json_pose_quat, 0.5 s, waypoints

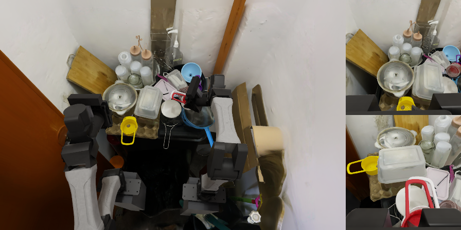R 352 -87 255, 27 79 -55, 96 -27 9, 8. L 213 221 375, 92 4 -39, 6 -100 4, 26. Camera -130 -50 992, 50 3 -87, 8 -100 2
{"right": {"position": [0.352, -0.087, 0.255], "rotation": [0.255, -0.687, -0.549, -0.401], "gripper": 0.008}, "left": {"position": [0.213, 0.221, 0.375], "rotation": [0.001, 0.832, 0.039, 0.554], "gripper": 0.026}}

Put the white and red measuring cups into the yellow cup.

{"right": {"position": [0.245, -0.012, 0.216], "rotation": [0.244, -0.639, -0.621, -0.383], "gripper": 0.000}, "left": {"position": [0.186, 0.211, 0.476], "rotation": [-0.020, 0.793, 0.023, 0.609], "gripper": 0.025}}
